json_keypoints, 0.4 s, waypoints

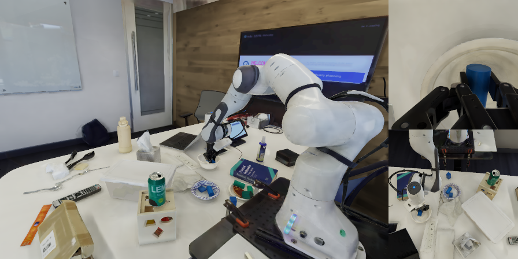R 620 -283 39, 1 -14 -99, 2 99 -14, 29. Camera -100 559 650, 69 -64 -34, -67 -74 4
{"arm": {"points": [618.9, -266.7, 157.8, 620.1, -307.4, 42.2, 620.9, -258.7, 35.5]}}

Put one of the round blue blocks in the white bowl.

{"arm": {"points": [623.8, -270.0, 146.7, 624.1, -297.0, 29.3, 624.1, -277.1, 26.5]}}
